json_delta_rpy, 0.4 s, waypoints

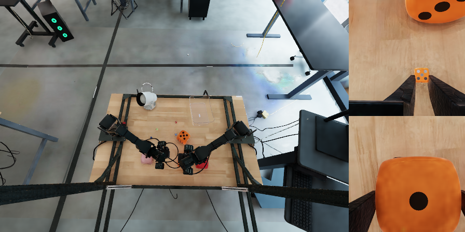R -199 -52 76, 1 34 -94, 100 -6 -1, 79. L -170 75 42, -3 -53 -85, -100 4 0, 12. Camera -319 29 1056, 42 -1 -91, 2 -100 1

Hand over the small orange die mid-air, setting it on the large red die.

{"right": {"position": {"x": -0.6, "y": -13.6, "z": 40.1}}, "left": {"position": {"x": 0.0, "y": -0.1, "z": 0.2}, "grip": 0.06}}
